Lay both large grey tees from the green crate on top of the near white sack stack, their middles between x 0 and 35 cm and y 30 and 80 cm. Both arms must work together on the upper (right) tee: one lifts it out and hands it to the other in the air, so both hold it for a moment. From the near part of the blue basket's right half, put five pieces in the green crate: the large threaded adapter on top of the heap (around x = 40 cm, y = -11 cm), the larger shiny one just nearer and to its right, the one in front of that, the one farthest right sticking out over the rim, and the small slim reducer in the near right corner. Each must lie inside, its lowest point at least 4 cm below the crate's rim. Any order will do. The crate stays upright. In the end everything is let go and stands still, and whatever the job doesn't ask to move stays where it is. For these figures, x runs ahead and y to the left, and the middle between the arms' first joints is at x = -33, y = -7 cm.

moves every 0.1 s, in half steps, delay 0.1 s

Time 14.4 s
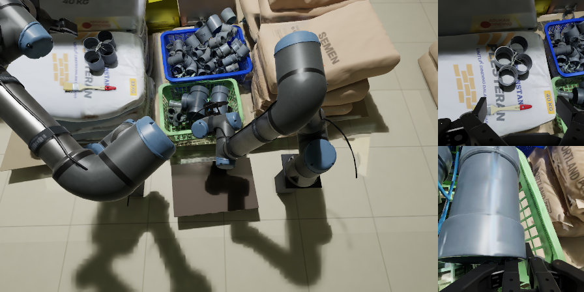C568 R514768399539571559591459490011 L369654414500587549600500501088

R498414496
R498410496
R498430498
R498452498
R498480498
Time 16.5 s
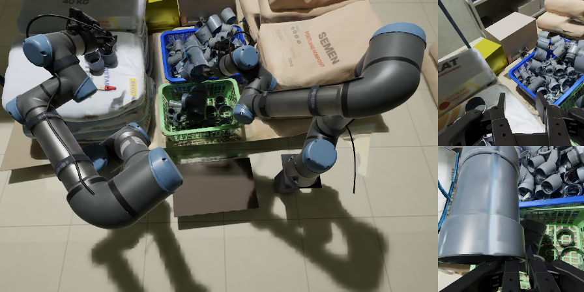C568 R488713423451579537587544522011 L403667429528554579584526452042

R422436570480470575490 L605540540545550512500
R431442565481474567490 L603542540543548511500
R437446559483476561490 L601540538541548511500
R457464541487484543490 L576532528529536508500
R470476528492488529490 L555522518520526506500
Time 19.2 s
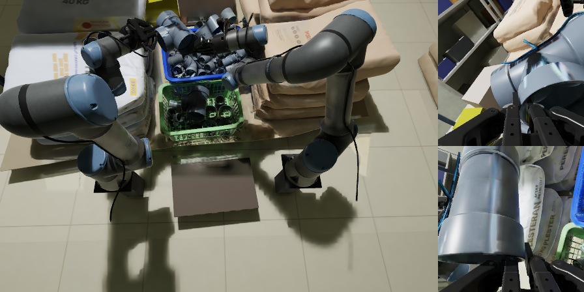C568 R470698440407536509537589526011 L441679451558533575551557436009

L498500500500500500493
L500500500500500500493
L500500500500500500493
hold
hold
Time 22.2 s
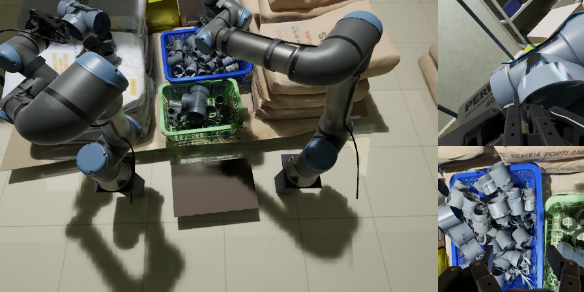C568 R503711469513596526510524404070 L348669451512533593573560469008

R517522533479542482500 L350502498500476502493
R510516525487528489500 L350502498500476502493
R505508510494512496500 L350506498500478502493
R502502504 L350510496502478502493
L362534497500480500493
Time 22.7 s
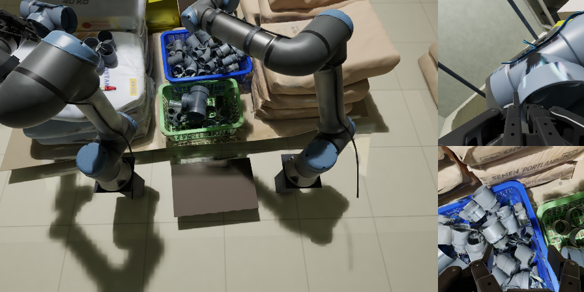C568 R506715475528596508487512402070 L314669450494533594577562483008

L376556498500482500493
L412590499500490500493
L440604497
L470594498
L480572498
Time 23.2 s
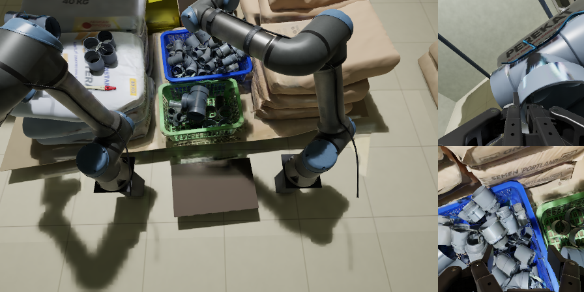C568 R506715475528596508487512402070 L292685450485533593578562491008

L492544499
L498532500
L500516500
L500510500
L500504500500500500535
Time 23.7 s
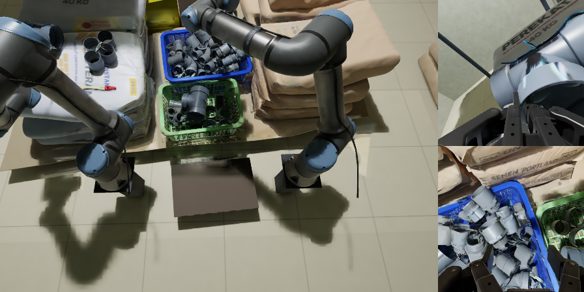C568 R506715475528596508487512402070 L290693450485533593578562490008

L500504500500500500535
L500504500500500500535
L500504500500500500523
L500502500500500500510
hold
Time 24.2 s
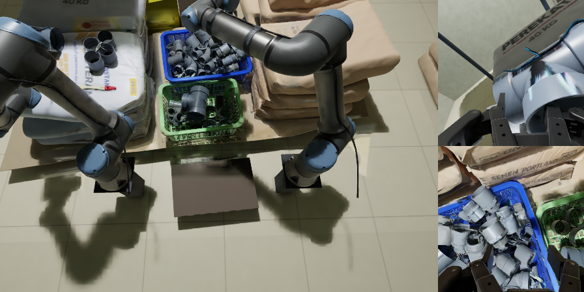C568 R506715475528596508487512402070 L290694450485532593578562491043

hold
hold
L503496486
L506490472
L513476433
L520464403498500498500
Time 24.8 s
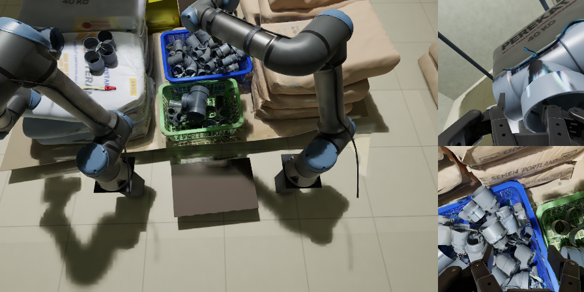C568 R506715475528596508487512402070 L291693447486533593578562490043

L550458396497498490500
L577460410495498482500
L618474453493498467500
L638484483489500459500
L656492512488500451500
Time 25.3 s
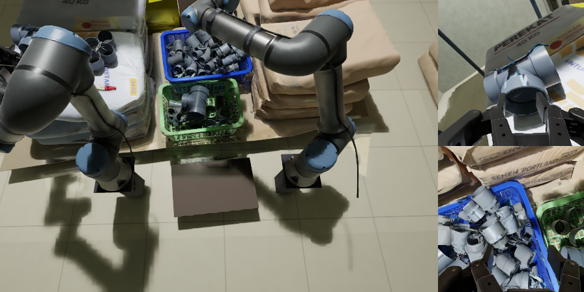C568 R506715475528596508487512402070 L307686429490538592586549489043

L657494516486498451500
L657496518486498451500
L657496518486498451500
L657496516488498451500
L657496518488498451500
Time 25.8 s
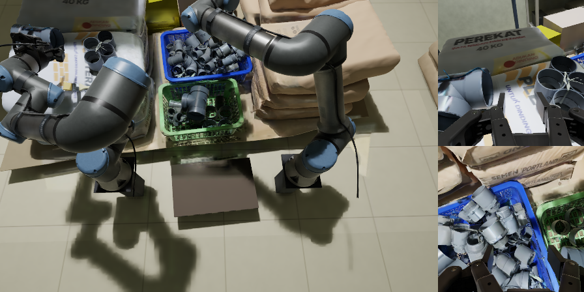C568 R506715475528596508487512402070 L342685432506548587598511487043

L658502512487500455500
L658506510487500459500
L658514500489500463500
L657518496489500467500
L653526488490500473500
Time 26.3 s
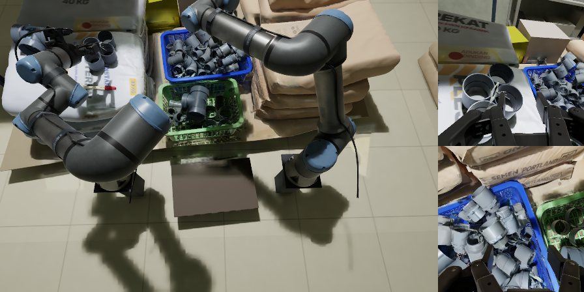C568 R506715475528596508487512402070 L378686435523552583597477488043

L652530484490500477500
L648540476491500483500
L649546472491502485500
L643554465491504493500
L641556461492504495500
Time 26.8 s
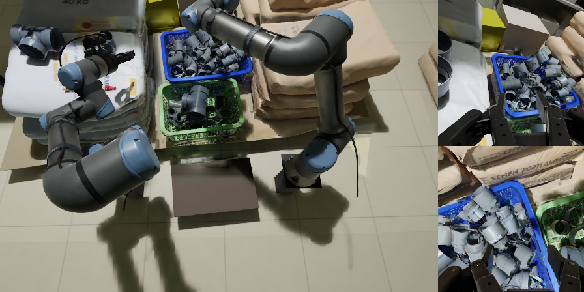C568 R506715475528596508487512402070 L412695430531554578592461490043

L638560457492504499500
L636564457494504500500
L632570452492504501500
L628574450494504500500
L621584445492504499500
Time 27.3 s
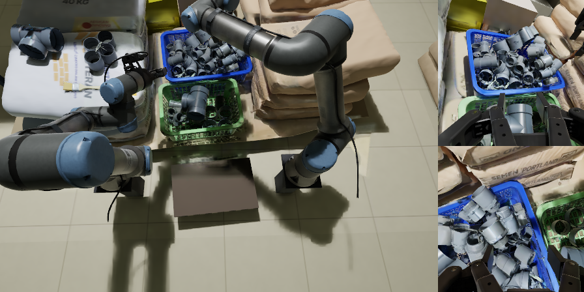C568 R506715475528596508487512402070 L443709420534558574591460489043

L611592443492504499500
L597604435492504501500
L588610433494504502500
L574618430494504502500
L566622429494502500500
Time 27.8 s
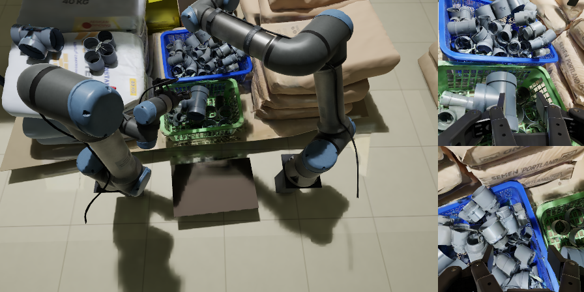C568 R506715475528596508487512402070 L466731406536562570591460489043

L553618438494502500500
L546614447
L529584468
L518560481
L506524496
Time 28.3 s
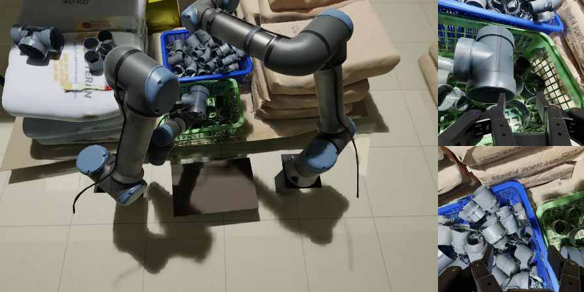C568 R506715475528596508487512402070 L477756394537564567591459489043

L504510498
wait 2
L506508506
L511516513
L520536526
L525548534
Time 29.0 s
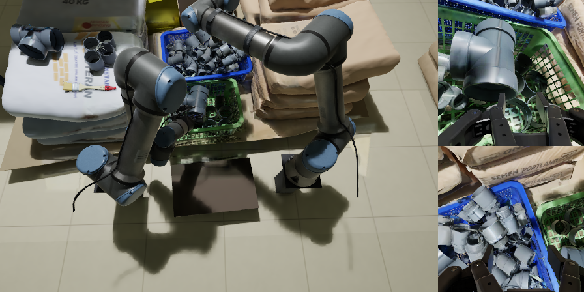C568 R506715475528596508487512402070 L478760395537564567591459489043

L529560540
L529560542
L523552536
L518542531
L512530523
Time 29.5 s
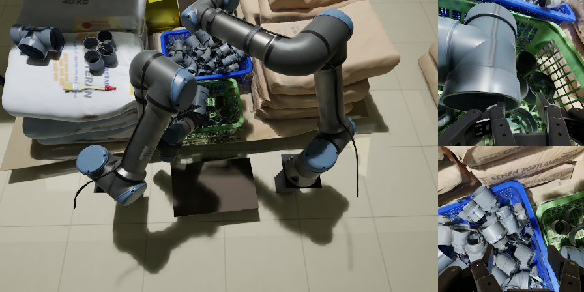C568 R506715475528596508487512402070 L484772404537564567591459489043

L511524519
L505512508
L500506504
L498500500498500500460
L500498500498500500460
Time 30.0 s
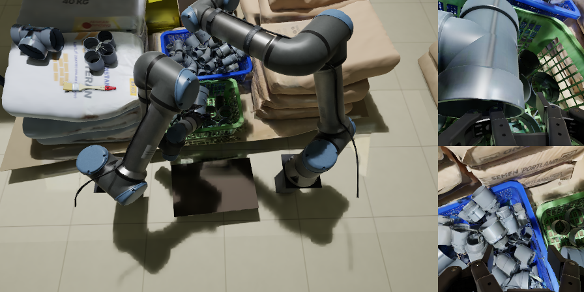C568 R506715475528596508487512402070 L486776406537564567591459489043

L500498500498500500460
L500496502500500500474
L500498500500500500490
L500496500500500500490
L500486500500500500490
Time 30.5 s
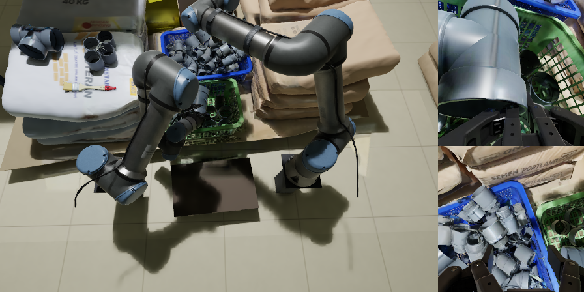C568 R506715475528596508487512402070 L486776406537565567591459489010

L500476500
L500452498
L500434498
L500414498
L500410496
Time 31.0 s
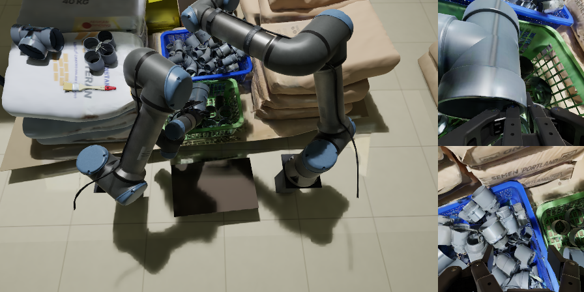C568 R506715475528596508487512402070 L486766406537565567591459489010

L500428496
L502450496
L502480500
L500492500
L500500500
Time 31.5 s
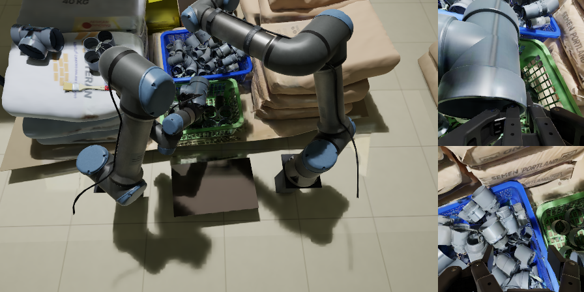C568 R506715475528596508487512402070 L486754406537565567591459489010

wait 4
L498486502500498500491
L494472506500494500491
L485434513500486502491
L481410517500482504491
L474374524502476504491
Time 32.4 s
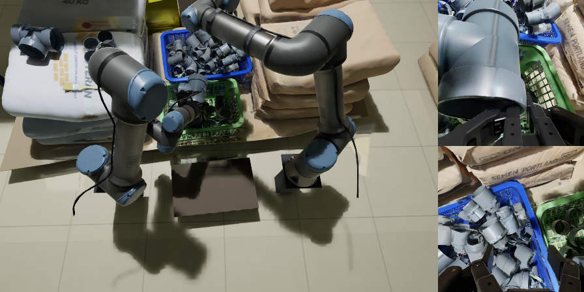C568 R506715475528596508487512402070 L484747407533565568591460494010

L472364526502474504491
L464356527502470502491
L458358527500470504491
L442364524500468504491
L432368523500468504491
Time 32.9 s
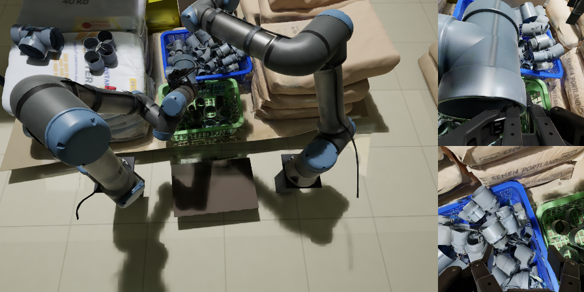C568 R506715475528596508487512402070 L476717413515566574592463514010

L410382519500468504491
L398390518502468504491
L381408511502468504491
L375418508502468504491
L365432505500470504491
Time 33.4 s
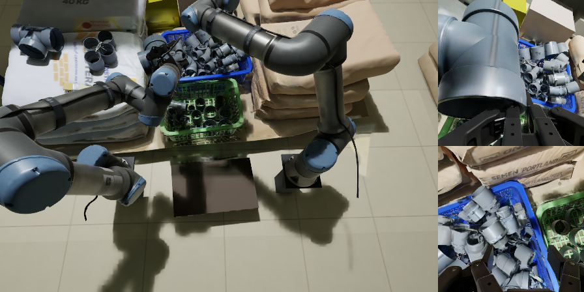C568 R506715475528596508487512402070 L454692416494566575587466536010

L361438507500470504491
L357452507500470504491
L355462507500470504491
L351472508500470504491
L351480508500470504491
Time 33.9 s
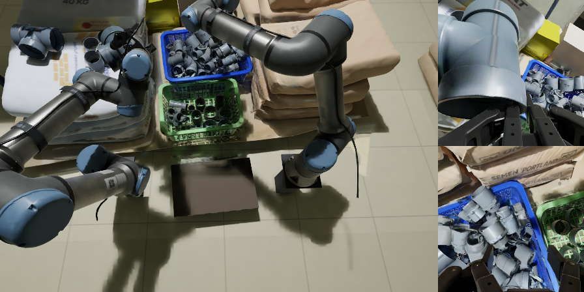C568 R506715475528596508487512402070 L423679418475565572577468556010

L349490510500470506491
L351498512500472506491
L348502514500472504491
L350504514500472504491
L349506512500470504491
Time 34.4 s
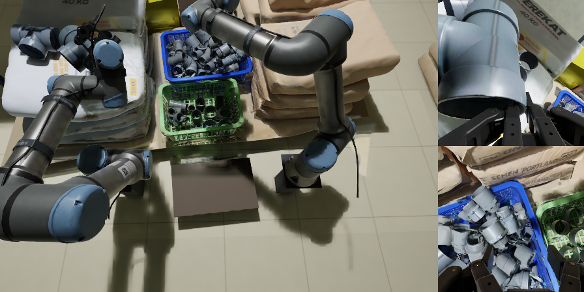C568 R506715475528596508487512402070 L389677420457564564563471572010

L351506512500470504491
L349506512500470504491
L350506514498472504491
L348506514500472504491
L350504514500472504491
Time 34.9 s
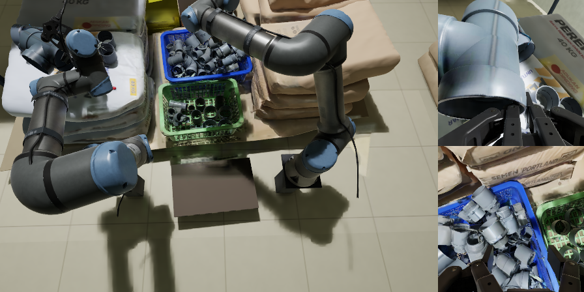C568 R506715475528596508487512402070 L355678423441563552546473585010

L351508512500472504491
L351512512500472504491
L361538509500474504491
L373558510500478504491
L411590505500488502491
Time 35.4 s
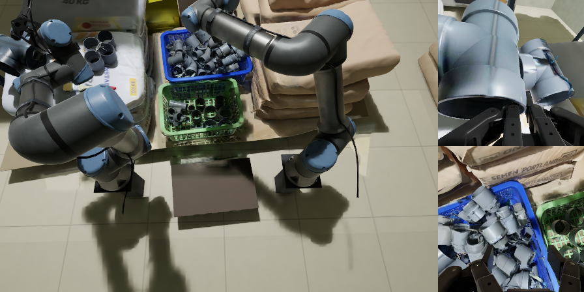C568 R506715475528596508487512402070 L322683426430560538527474593010

L438606501
L470596498
L478572498
L492544499
L496534500
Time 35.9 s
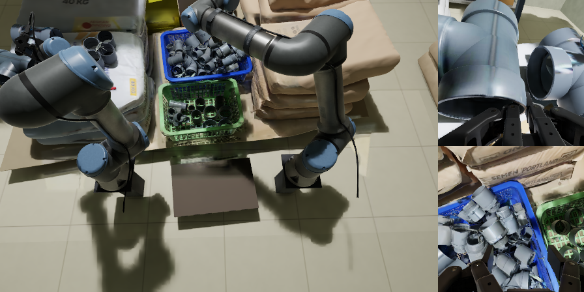C568 R506715475528596508487512402070 L311701427428560535524474593009

L500516500
L500510500
L500504500498498500533
L500504500498498500533
L500502500500500500533
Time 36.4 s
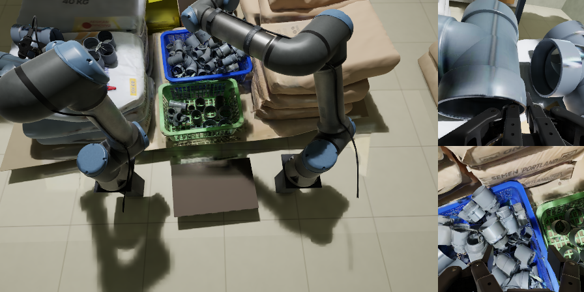C568 R506715475528596508487512402070 L310704427428560535524474594015

L500502500500500500522
L500502498500500500509
hold
hold
hold
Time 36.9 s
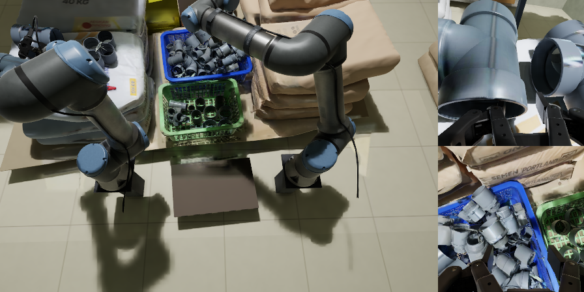C568 R506715475528596508487512402070 L310705426428560535524474594042

hold
R495500514 L508492495
R490500527 L517486491
R477502564 L540468481
R469504588 L556456474
R457518615 L567444469
R454534621 L567446469
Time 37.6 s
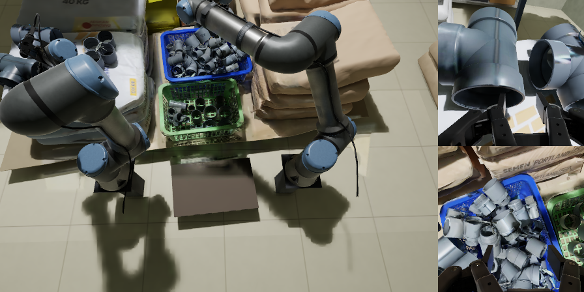C568 R501715487528596508487512402070 L318698423428560535524474594042

R462576601 L550458476
R474608576500500498500 L537472483
R487626543 L515488493
R490620531 L508494499
R497590516
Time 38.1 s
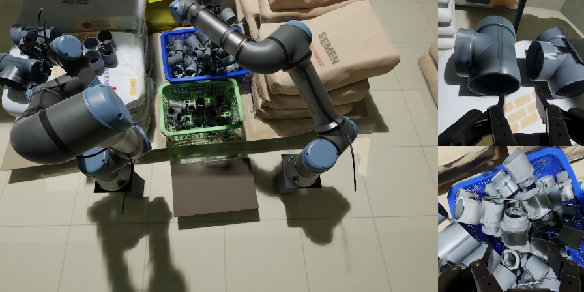C568 R494734505528596508487513402070 L326691419428560535524474594042

R499564510
R502530506
R502516502
R502506500
R502504500
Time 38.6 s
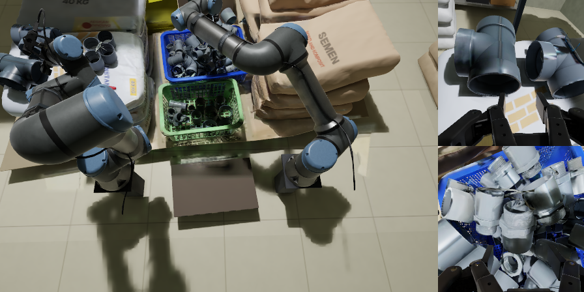C568 R493744507528596508487512402070 L326691419428560535524474594042

R502504500
R502504500
R502504500
R502504500
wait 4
R504514502
R508526503
R514546503500502500500
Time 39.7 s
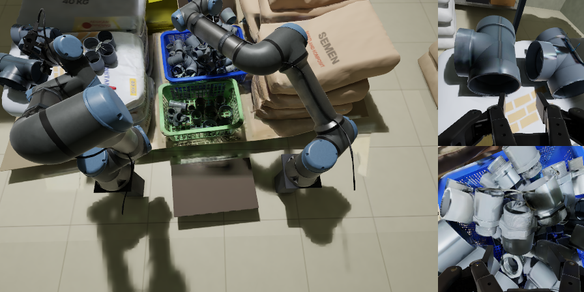C568 R494745507528596508487512402070 L327691419428560535524474594042

R518556503
R518554505
R514544503
R508530503
R508524501
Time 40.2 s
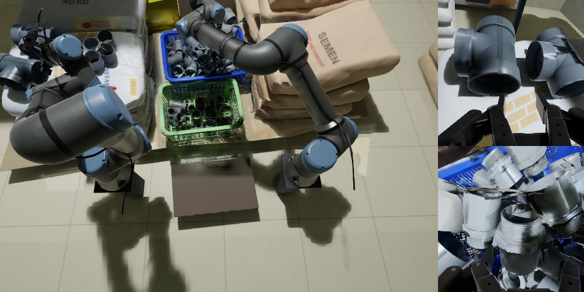C568 R497756508528596508486512402070 L327691419428560535524474594042

R504512502
R502504500
R498498500500500500460
R498498500500500500460
R498496500500500500460
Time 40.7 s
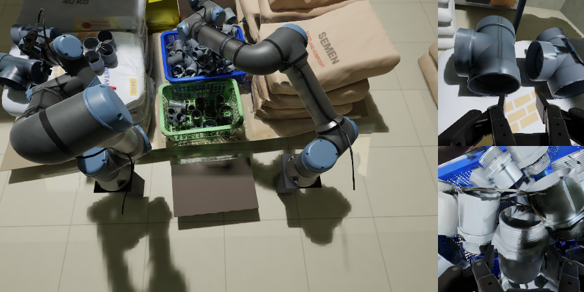C568 R498758508529595508486512402062 L327691419428560535524474594042

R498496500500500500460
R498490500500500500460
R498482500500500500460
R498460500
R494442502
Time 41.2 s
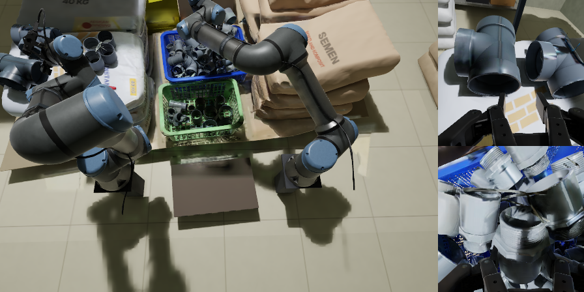C568 R498757508529595507486512402055 L327691419428560535524474594042

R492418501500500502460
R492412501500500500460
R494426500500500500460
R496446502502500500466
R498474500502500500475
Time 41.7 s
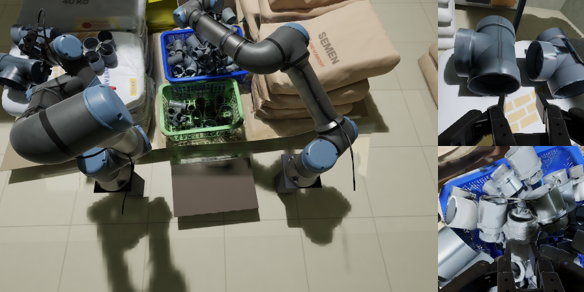C568 R497742508529595507486512402018 L327691419428560535524474594042

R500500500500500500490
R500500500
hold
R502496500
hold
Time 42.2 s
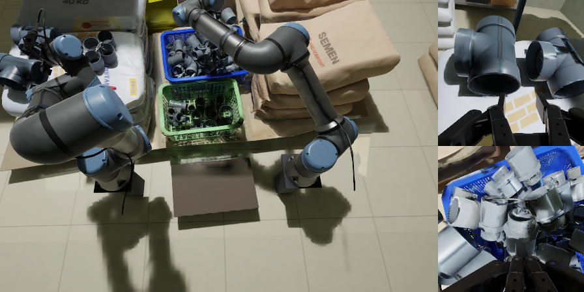C568 R496740508529595507486512402000 L326691419428560535524474594042

hold
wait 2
R496508500502500500540
R490516497502500500540
R486522495502500500540
R484520495500500502540
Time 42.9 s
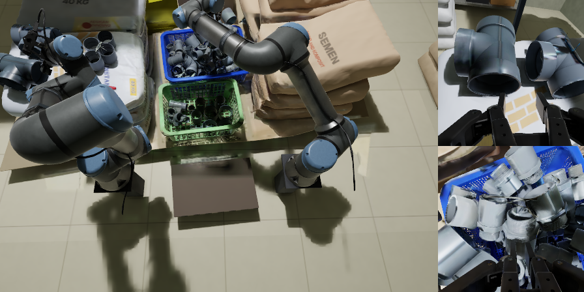C568 R496742508529595508486512402020 L326691419428560535524474594042

R490518497500500500540
R494510498500500500533
R498502500500500500521
R500500500500502500509
hold
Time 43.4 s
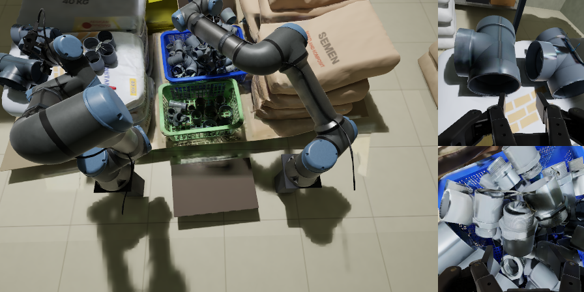C568 R494745507529596508486512402071 L326691419428560535524474594042

hold
hold
hold
R504514500
R508526503500498500500
R514546503
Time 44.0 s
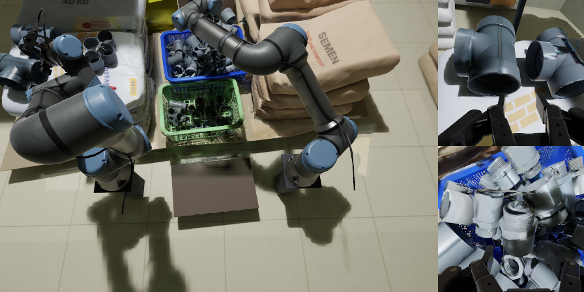C568 R494746507529595508486512402071 L326691419428560535524474594042

R518556505
R518556503
R514544505
R510530503
R508526503
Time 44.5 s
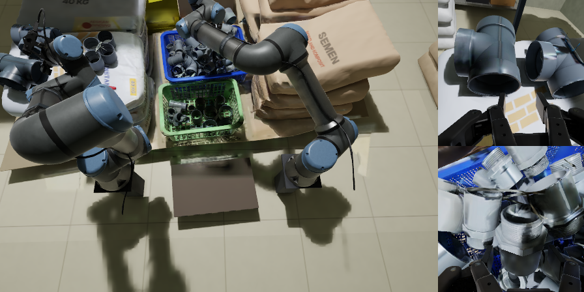C568 R497756508528596508486512402071 L326691419428560535524474594042

R504514500
R502506500
R500500500500498500460
R500500500500498500460
R500498500500498500460
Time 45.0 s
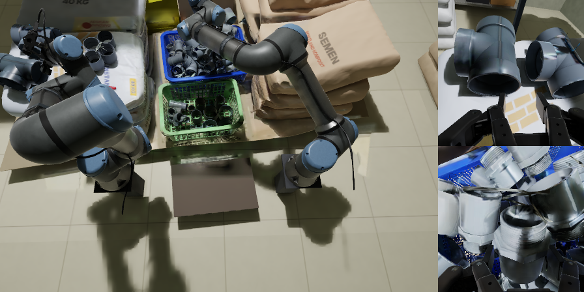C568 R498759508529596508487512402062 L326691419428560535524474594042

R500496500500500500460
R500488500500500500460
R500480500500500500460
R498458502
R496440502
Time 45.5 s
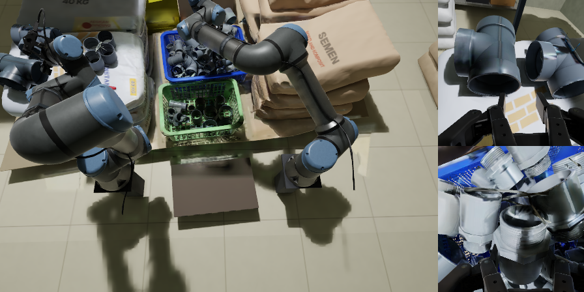C568 R498757508529595508487512402056 L326691419428560535524474594042

R492420501
R490412499
R490426499
R494448500
R496476500
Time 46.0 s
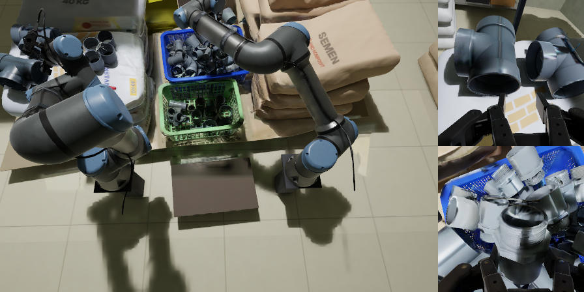C568 R497742508529595508487512402056 L326691419428560535524474594042

R498486500
R498494500
R498494500
R498496500
R498496500
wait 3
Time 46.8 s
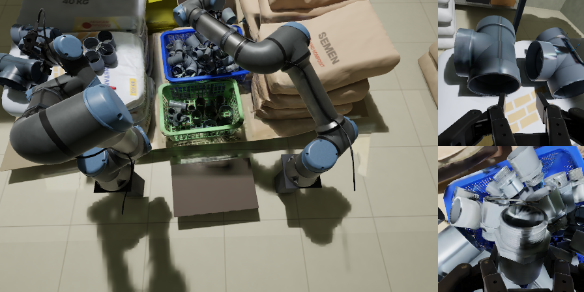C568 R497740508529595508487512402056 L326691419428560535524474594042

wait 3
R499500486500502504490
R496500470498502506490
R494500427495506514490
R490500399493508517490
R489500365490512525490
R485498356490512527490
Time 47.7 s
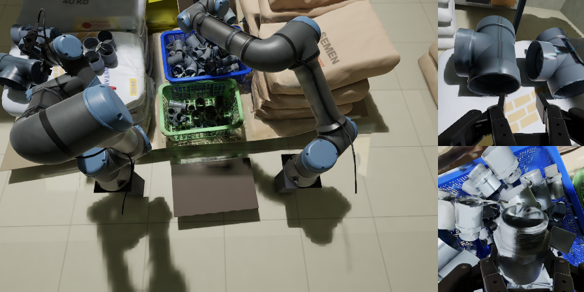C568 R495740495520598504483507402056 L326691419428560535524474594042

R486500346488514527490
R484500346488514527490
R484500346488514527490
R484500346490512529490
R486500346490512527490
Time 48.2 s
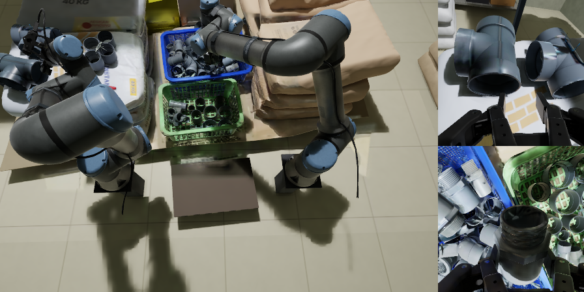C568 R492740460498600494473494404056 L326691419428560535524474594042

R486500346488514527490
R484500346488514527490
R484500348488514529490
R484508348490512527490
R486514348488512527490
